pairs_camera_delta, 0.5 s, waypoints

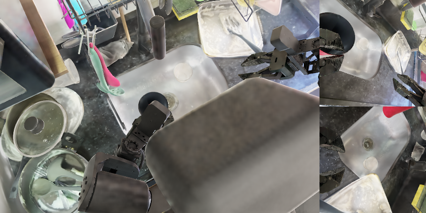R 271 -117 869, -58 5 81, 33 -90 30, 35. L 17 16 785, 39 -40 83, 80 59 -9, 10. Camera 890, 0 -32 -95

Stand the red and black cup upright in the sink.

R: position x=-1 y=+0 z=-1 rotation rx=+0.8 ry=+0.0 rz=-0.3 grip=+1 | L: position x=+80 y=-63 z=+95 rotation rx=+0.6 ry=+4.1 rz=+14.5 grip=-10
